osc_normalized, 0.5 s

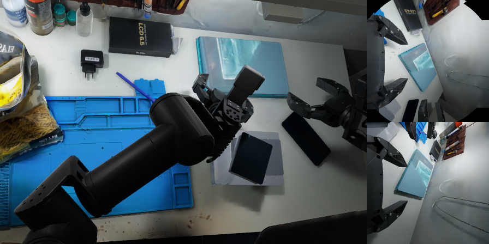R 476 -367 110, 71 35 -61, 43 -90 -1, 107. L 461 -149 99, 67 -39 -63, -50 -87 1, 108. Camera 147 206 863, 26 -29 -92, -5 -96 29

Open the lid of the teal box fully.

[0.122, 0.061, -0.350, -0.001, 0.015, -0.002, -1.00, 0.108, -0.032, -0.321, 0.007, 0.004, 0.017, -0.99]
